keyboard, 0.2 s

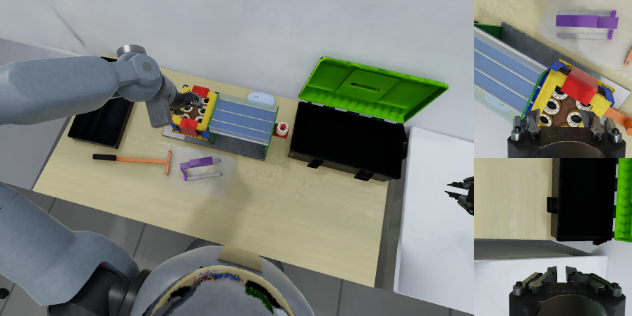R 538 678 137, 9 94 33, 23 -34 91, 14. L -139 752 400, 22 94 26, -95 27 -17, 63. Camera 948, 0 95 31, 100 0 0

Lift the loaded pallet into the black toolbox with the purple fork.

L> a1 f2 s23 k3 q7 l4 x1
